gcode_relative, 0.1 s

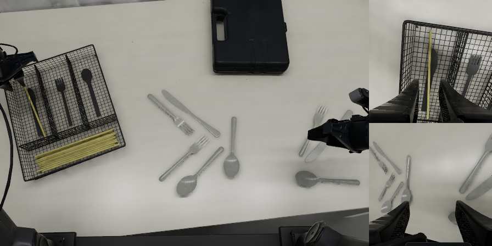R 234 -331 145, 24 49 -84, -5 -85 -52, 59. L 414 408 89, 1 0 -100, 44 -90 0, 25. Camera -2 0 849, 37 -3 -93, -3 -100 2

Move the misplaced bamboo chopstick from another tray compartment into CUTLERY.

T1 G91 G1 X0.0 Y0.0 Z0.0 A0.0 B0.0 C0.0 S59.5
T2 G91 G1 X1.3 Y-0.5 Z-2.0 A-0.1 B-0.2 C-0.1 S24.5
